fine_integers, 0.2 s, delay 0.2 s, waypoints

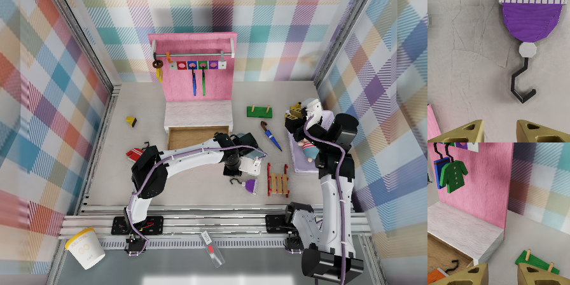R 283 -251 355, 84 51 -20, 53 -85 6, 17. L 197 -94 103, 8 -24 -97, -97 20 -13, 20. Camera -161 1 954, 50 0 -87, -1 -100 -1
28345,-25061,35523,-21226,-6689,-17617,1685,19671,-9352,10260,18964,-23708,3638,1980

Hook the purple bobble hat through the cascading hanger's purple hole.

26281,-25881,33084,-20295,-7200,-16783,1578,19470,-9375,8099,19090,-24391,2623,1999
